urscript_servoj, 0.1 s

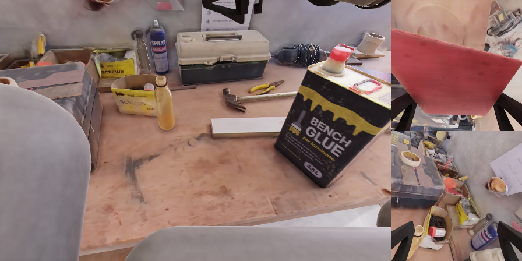R joints 24 138 70 -120 105 -17 -31, 504 30 376, 26 95 -17, 86 -15 49, 89. L joints -41 137 -68 -108 -18 -13 -31, 151 650 119, 4 45 -89, -100 -6 -8, 82. Torso joints 536. Base. Camera 64 59 439, 70 0 -71, 0 -100 0
servoj([0.4256, 2.4120, 1.2227, -2.1007, 1.8364, -0.3048, -0.5477]) # right
rq_move(3) # right
servoj([-0.7148, 2.3884, -1.1903, -1.8892, -0.3121, -0.2348, -0.5465]) # left
rq_move(24) # left
set_torso([0.536])
set_base([0.000, 0.000, 0.0000])

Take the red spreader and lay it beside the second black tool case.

rq_move(0) # right
servoj([-0.6670, 2.2966, -1.1980, -1.7615, -0.3111, -0.2584, -0.5119]) # left
rq_move(139) # left
set_base([0.000, 0.000, 0.0002])
